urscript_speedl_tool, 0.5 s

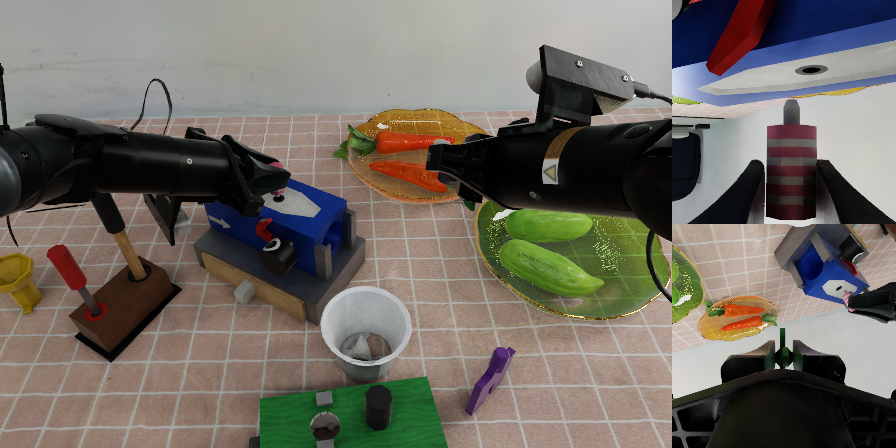R 109 292 355, -35 59 72, -92 -35 -16, 17. L -84 360 439, 69 51 52, -58 -5 81, 20. Camera 529, -2 71 70, 100 3 0

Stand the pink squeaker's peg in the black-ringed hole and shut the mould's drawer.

speedl(in_tool([0.000, 0.000, 0.000, 0.00, 0.00, 0.00]), a=5) # right
rq_move(255) # right
speedl(in_tool([0.025, 0.003, 0.018, -0.01, -0.01, -0.05]), a=5) # left
rq_move(255) # left
